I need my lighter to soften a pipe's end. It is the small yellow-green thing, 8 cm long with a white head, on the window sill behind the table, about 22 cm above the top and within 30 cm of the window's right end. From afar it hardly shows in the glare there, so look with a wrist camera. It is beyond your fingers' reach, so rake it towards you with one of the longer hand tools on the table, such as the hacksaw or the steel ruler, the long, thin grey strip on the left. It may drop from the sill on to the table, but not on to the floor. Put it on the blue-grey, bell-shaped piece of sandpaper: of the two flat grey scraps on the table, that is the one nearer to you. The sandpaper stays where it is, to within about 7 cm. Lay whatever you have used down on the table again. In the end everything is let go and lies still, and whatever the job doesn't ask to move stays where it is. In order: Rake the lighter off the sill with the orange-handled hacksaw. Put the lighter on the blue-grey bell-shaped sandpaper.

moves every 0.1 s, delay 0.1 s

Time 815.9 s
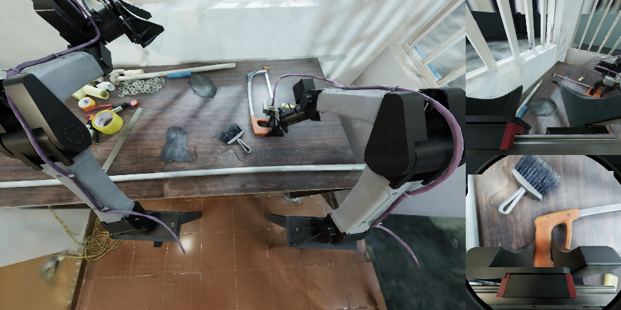C569 R536638328424565501505503600038 L443565387580488559560497420087

R502505502501499497490
R502505502501499497490
R502506501501499497490
R502505501
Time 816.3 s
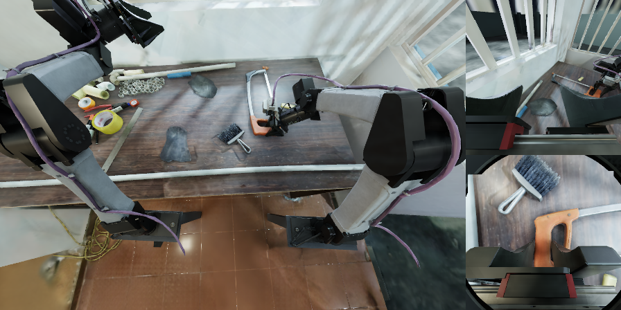C569 R536638328424565501504503600038 L443565387580488559560497420087

R503505501
R502505501
R502505501501500497520
R502505500501500497520
R502505500500500497518
R502503499
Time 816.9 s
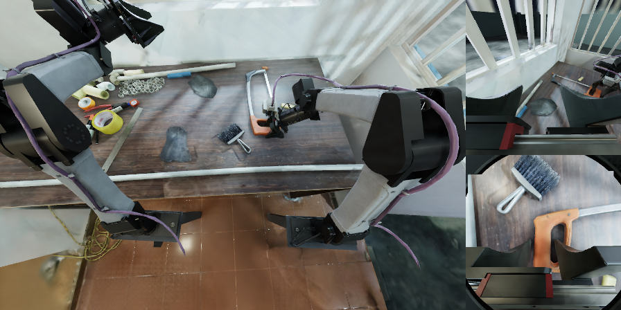C569 R536639328424565501504502600057 L443565387580488559560497420087

R502503500
R502503500
R502503499
R502498501
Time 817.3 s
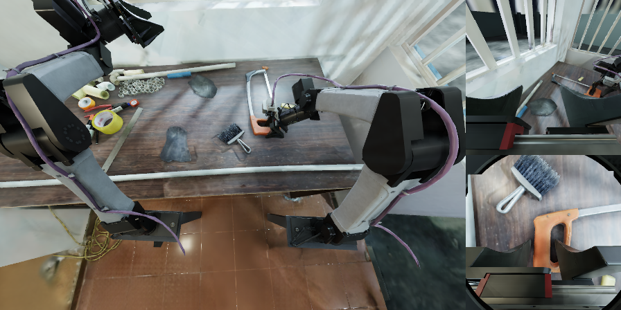C569 R536639329425566501503502600057 L443565387580488559560497420087

R502493502
R504484504
R505475506
R509455506503500502500
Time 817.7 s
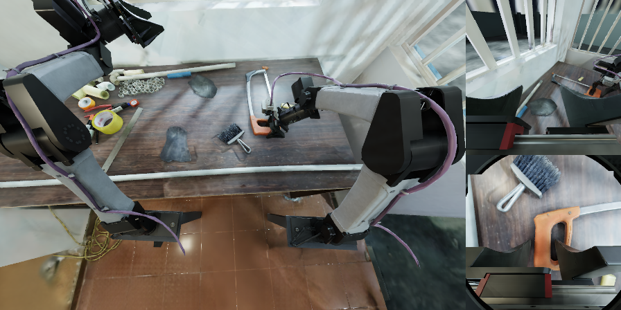C569 R537638327428569498504506600057 L443565387580488559560497420087

R512436507505500504500
R520437518508503507500
R527440531512506509500
R529452536512507511500
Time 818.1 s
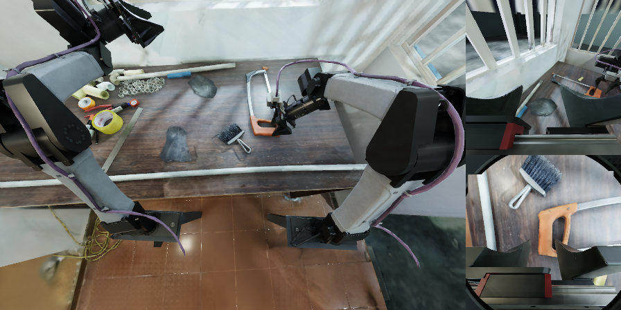C569 R543628330429570498506509599057 L443565387580488559560497420087

R527463535510507512500
R524473535508507513500
R524483533505507513500
R525486532505508513500
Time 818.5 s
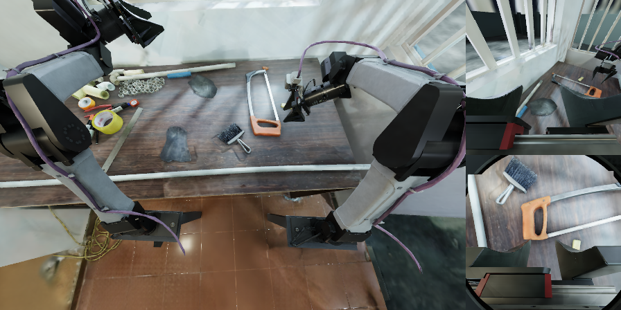C569 R554623341425566509515504599057 L443565387580488559560497420087

R525483534506508514500
R525480534506508514500
R525480534506508514500
R516480523505505512500
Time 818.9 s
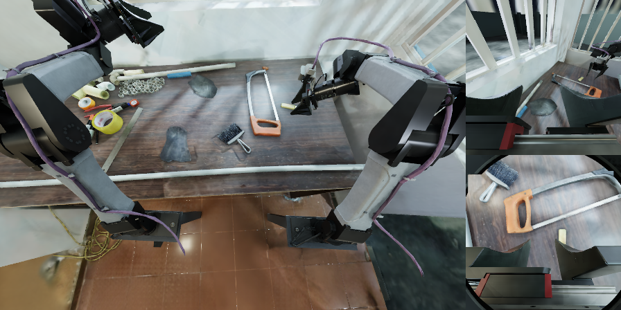C569 R564624351422560518524502597057 L443565387580488559560497420087

R514482520504505511500
R512483520504505511500
R513484521505505511500
R512489515503505510500
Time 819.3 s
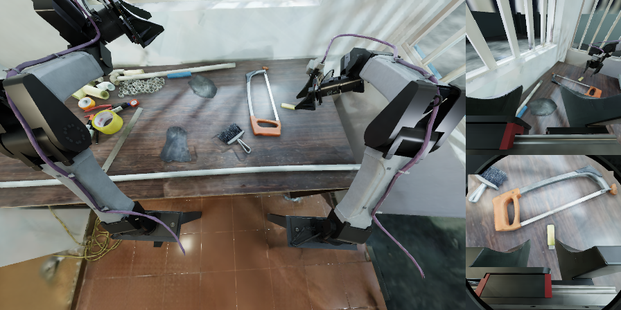C569 R569625357420556522528501596057 L443565387580488559560497420087

R508491511503504509500
R504491508502503508500
R503490508503502508500
R503489509504502508500
